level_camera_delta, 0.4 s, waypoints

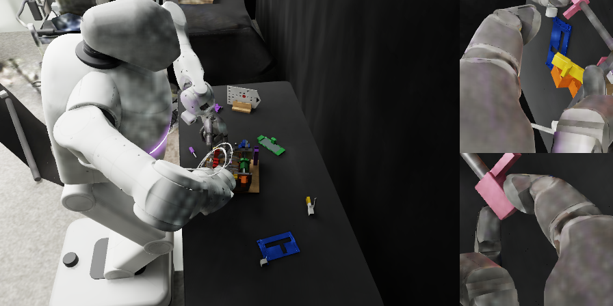R -27 962 687, 42 61 67, 85 -53 -5, 12, tips -41 -84 194, -41 -104 195, -24 -78 97, -5 -82 91, 16 -87 80. L -56 880 828, -16 42 -90, 53 80 28, 48, tips -50 67 199, -48 124 199, -25 77 99, -5 79 94, 14 83 85. Camera 1058, 0 73 69, 100 0 0

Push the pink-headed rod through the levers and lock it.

R500500505501500499488t500500500l500500500 L500499500500500500501t500501500i500500500
